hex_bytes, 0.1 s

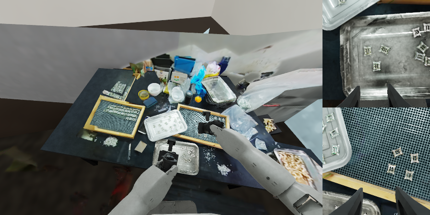R 273 793 411, -7 89 46, 100 7 2, 39. L 42 795 235, 3 88 47, 98 7 -20, 32. Base. Camera 943, 1 81 59, 100 -1 0

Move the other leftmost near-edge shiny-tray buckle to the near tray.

done
